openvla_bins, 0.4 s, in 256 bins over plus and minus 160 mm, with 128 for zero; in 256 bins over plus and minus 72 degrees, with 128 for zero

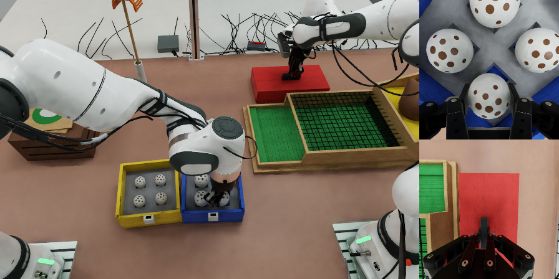R 359 -280 1185, -6 60 80, -5 -80 60, 17. L 40 189 860, 1 62 78, 69 -57 44, 49. Camera 869, 0 -60 -80

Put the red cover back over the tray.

128 128 128 128 128 128 0 128 128 129 128 128 128 142
